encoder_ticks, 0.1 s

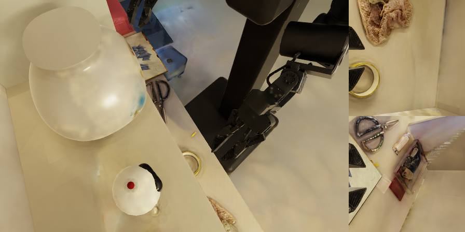R joints 78 -28 -30 -141 -24 -1 20, 237 -282 161, 78 39 -50, 47 -88 5, 28. L joints 23 1 2 -156 -20 78 -25, 366 249 135, 72 -6 -69, -10 -100 -1, 25. Camera 573 316 719, -29 -36 -89, -74 67 -3
2939,1727,1706,441,1772,2038,2271,28,2307,2057,2072,279,1823,2939,1765,25

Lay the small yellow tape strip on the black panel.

2948,1655,1628,505,1752,2053,2364,26,2310,2043,2001,311,1998,2964,2028,22
